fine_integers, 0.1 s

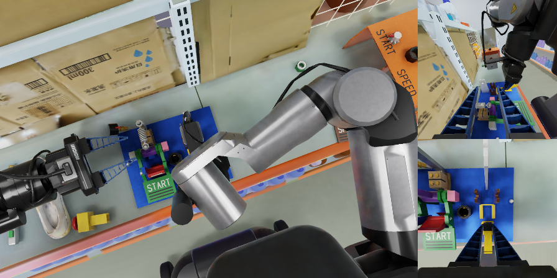R 293 1 40, 26 -1 -97, -2 -100 0, 20. L 359 136 177, 7 -99 -12, -99 -5 -16, 41. Camera 205 11 846, 18 -6 -98, -33 -94 0
29341,140,4007,31115,-380,4104,1956,35897,13628,17729,12694,-13982,13090,4105

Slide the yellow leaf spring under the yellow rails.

29319,159,3963,31086,-524,4217,0,35907,13615,17713,12683,-13986,13090,4122
